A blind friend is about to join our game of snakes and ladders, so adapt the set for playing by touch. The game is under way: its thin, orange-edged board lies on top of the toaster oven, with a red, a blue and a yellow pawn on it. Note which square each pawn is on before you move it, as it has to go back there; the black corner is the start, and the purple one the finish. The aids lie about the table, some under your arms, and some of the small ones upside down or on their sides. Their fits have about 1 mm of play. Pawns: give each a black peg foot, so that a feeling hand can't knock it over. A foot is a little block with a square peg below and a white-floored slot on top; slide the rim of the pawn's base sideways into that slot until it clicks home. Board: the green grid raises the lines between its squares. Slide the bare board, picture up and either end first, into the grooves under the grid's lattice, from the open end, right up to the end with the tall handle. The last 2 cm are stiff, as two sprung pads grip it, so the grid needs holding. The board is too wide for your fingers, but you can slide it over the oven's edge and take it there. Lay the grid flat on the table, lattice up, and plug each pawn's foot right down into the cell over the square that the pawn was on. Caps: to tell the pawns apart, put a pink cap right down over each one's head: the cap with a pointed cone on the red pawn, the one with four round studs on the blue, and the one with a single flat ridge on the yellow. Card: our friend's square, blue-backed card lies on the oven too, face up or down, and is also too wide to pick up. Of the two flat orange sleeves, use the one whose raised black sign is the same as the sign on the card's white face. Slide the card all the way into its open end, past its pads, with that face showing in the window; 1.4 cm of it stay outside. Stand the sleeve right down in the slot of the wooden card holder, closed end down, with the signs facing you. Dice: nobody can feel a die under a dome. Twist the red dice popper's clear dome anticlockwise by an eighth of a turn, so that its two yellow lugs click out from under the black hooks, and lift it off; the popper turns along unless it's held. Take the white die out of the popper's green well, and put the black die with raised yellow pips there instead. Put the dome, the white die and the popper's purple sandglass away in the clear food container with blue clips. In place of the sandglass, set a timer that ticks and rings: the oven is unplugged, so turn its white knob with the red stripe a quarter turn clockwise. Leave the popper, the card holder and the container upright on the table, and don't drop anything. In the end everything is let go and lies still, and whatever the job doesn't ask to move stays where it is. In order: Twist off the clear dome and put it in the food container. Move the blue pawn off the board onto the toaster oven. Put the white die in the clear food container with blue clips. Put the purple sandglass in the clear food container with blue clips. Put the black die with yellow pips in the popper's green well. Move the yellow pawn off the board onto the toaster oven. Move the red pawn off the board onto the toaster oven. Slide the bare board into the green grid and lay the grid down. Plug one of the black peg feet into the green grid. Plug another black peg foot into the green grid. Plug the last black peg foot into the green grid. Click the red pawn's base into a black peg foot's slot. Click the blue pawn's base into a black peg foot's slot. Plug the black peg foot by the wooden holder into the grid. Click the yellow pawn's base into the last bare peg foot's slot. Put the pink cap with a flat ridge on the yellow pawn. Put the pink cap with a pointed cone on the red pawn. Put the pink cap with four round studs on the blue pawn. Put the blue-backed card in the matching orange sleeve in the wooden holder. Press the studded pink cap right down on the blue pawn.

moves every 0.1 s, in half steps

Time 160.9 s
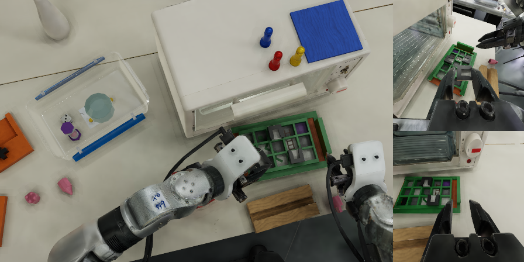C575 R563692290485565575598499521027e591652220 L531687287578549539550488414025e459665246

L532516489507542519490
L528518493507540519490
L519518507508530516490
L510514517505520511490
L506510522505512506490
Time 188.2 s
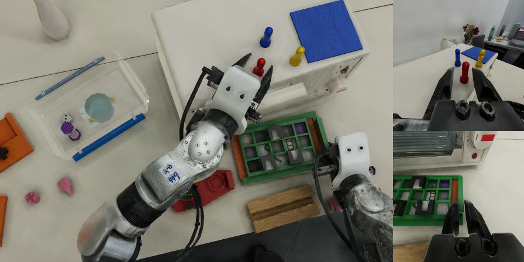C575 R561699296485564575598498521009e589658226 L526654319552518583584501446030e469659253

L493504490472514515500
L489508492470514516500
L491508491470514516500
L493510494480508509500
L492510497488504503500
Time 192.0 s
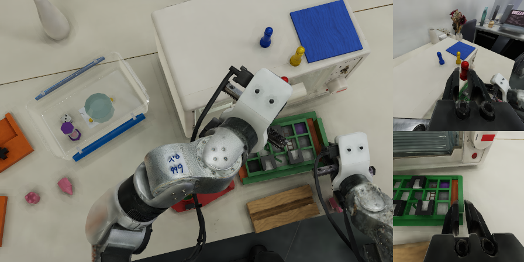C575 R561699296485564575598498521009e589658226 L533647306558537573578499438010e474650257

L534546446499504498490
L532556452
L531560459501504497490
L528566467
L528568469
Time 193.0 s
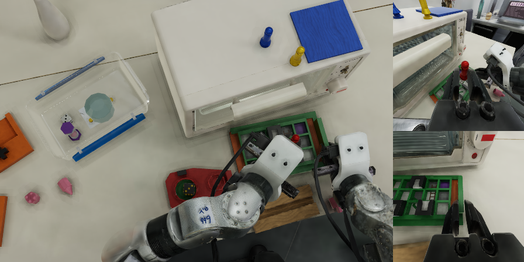C575 R561699296485564575598498521009e589658226 L541676294559537572577498437010e476671247

L506576504
L507552501
L503540505
L500536509498500501490
L498538510
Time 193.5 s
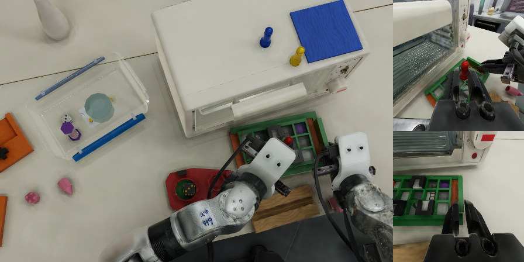C575 R561699296485564575598498521009e589658226 L541687296559537572578500437010e474674244

L501534506
L502528504
L502524504
L503520501
L503520501
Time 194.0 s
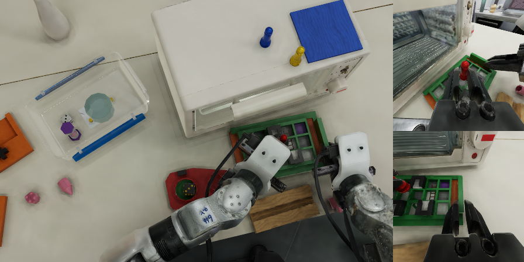C575 R561699296485564575598498521009e589658226 L540692298558538572578500437010e474674243

L503520501
L503518501
L505512496
L506506495
L507504492
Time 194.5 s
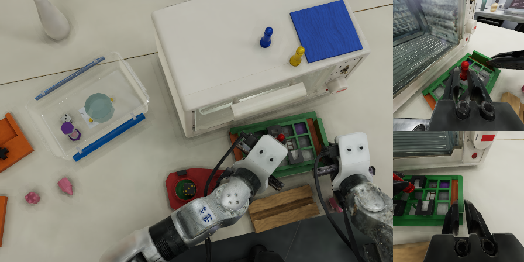C575 R561699296485564575598498521009e589658226 L539694299558538572578500437010e474675243

L506504493
L506502493
L505502496
L503500496
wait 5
L501504502
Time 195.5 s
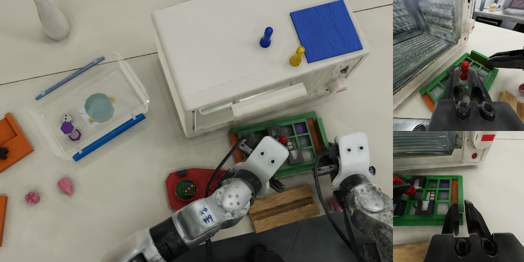C575 R561699296485564575598498521009e589658226 L540694298559538571577499437010e474675242

L501508502
L500510504
L498510505
L497508508
L497508508
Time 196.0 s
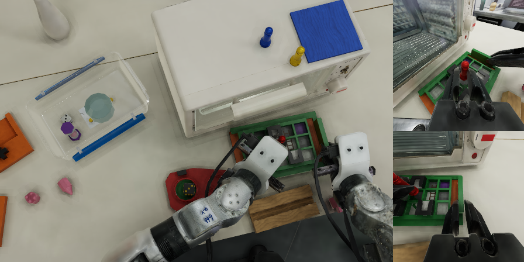C575 R561699296485564575598498521009e589658226 L540696299559538571577499437010e475675242

L497506508
L499506507
L499506507
L500508504
L499504503
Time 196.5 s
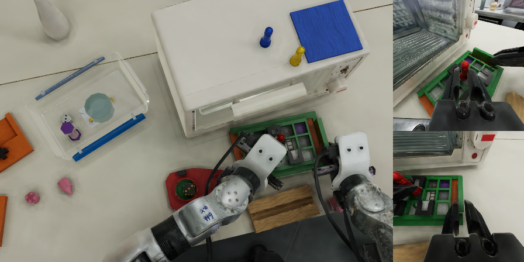C575 R561699296485564575598498521009e589658226 L540697300559538571577499436010e475675242

L499502503
L497502504
L497502504
L497502504
L496502502
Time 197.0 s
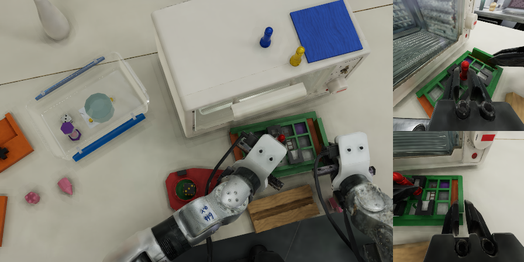C575 R561699296485564575598498521009e589658226 L540697300560538571577498436010e475675242

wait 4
L497500504
L496498506
L495500509
L495500513
L492500517
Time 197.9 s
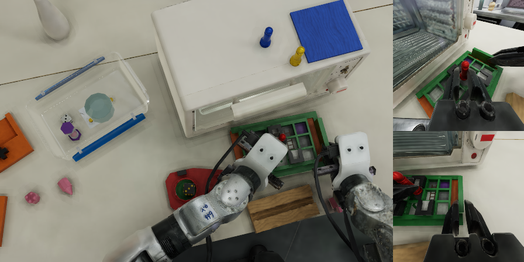C575 R561699296485564575598498521009e589658226 L541697300560538570576499435010e475675243

L491500522
L492500519
L498500514
L496500515
L496502515
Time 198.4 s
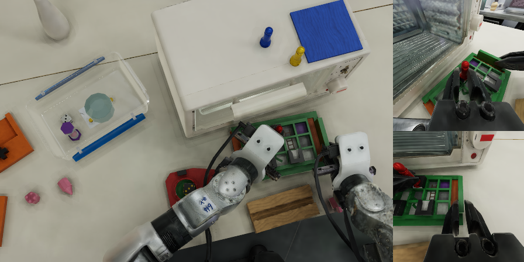C575 R561699296485564575598498521009e589658226 L539697304559538571577499436010e476674244

L497502508
L499500503
hold
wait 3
L500500500500500500519
L500500500500500500519
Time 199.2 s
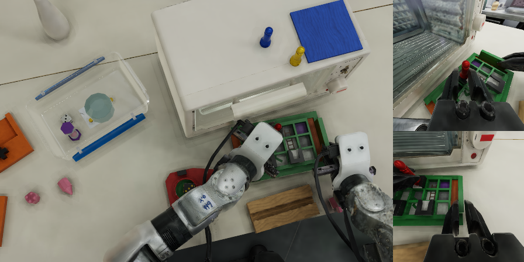C575 R561699296485564575598498521009e589658226 L538697305559538571577499437019e476673244

L500498500502500499515
L504494500
L504494500
L504498498
L504498498
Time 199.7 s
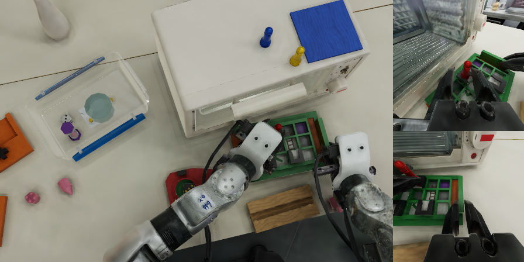C575 R561699296485564575598498521009e589658226 L538697305559538572577499437028e475673244

L491482485
L477468471
L496440449
L521420437497502495500
L531404443493504494500
